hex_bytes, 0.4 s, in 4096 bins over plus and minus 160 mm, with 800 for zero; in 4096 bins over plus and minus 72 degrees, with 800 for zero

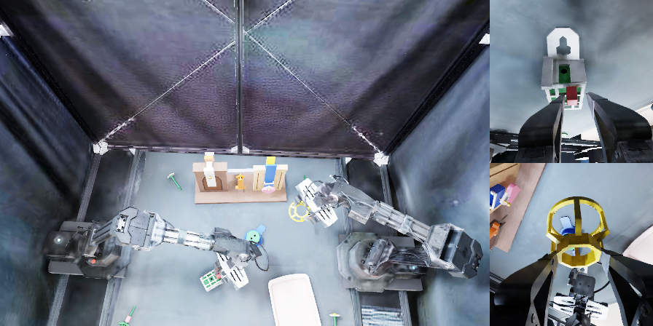R 194 1049 348, -27 96 8, 57 22 -79, 43. L -76 1207 162, -35 91 -22, 54 0 -84, 22. Camera 1267, 1 90 44, 100 -1 0

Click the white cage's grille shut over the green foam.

800800800800800800FFF77B7D875381483680CA65
